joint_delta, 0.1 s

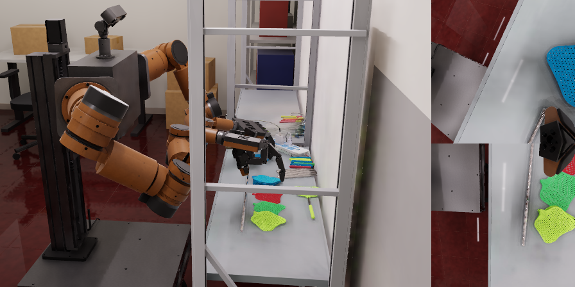R joints 150 -93 10 81 -25 -108 -99, 487 -158 144, -1 1 -100, -77 64 1, 112, tips -94 -58 161, -150 -177 146, -125 -198 142, -37 -90 43, -19 -109 34. L joints -113 -87 -43 85 -128 104 -81, 478 311 25, -10 -14 -99, 37 92 -17, 98, tips -94 62 158, -138 166 149, -115 188 146, -37 90 43, -18 109 34. Camera 508 -1777 851, -9 93 -34, 100 10 0

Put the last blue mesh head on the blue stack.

R500500500500500500500499t501500500r500500500l500500501 L530513529555514512510499t500500500i500500500m500500500r500500500l500500500
